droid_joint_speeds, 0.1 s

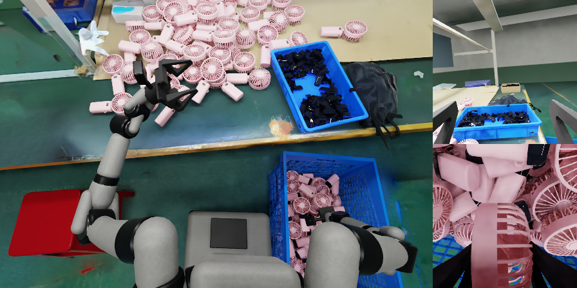R joints -14 62 -69 -65 -30 8 -24, 158 -491 -404, -8 -26 -96, 98 14 -12, 47. L joints -13 52 2 -117 75 1 -59, 486 132 259, 17 -90 40, -97 -21 -7, 89. Camera 124 47 678, 38 2 -93, 3 -100 -2

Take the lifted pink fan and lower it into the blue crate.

[0.02, 0.01, -0.01, 0.00, 0.01, 0.02, 0.02, 0.96, 0.00, 0.00, 0.00, 0.00, 0.00, 0.00, 0.00, 0.00]
